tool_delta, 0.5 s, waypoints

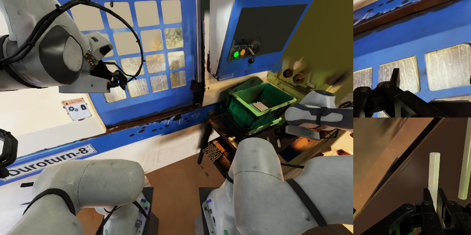R 637 669 455, -1 100 -3, -94 0 35, 12. L -265 302 457, 2 89 46, -100 2 0, 88. Camera 700, 0 72 69, 100 0 0

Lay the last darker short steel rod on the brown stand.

R488505521500497502491
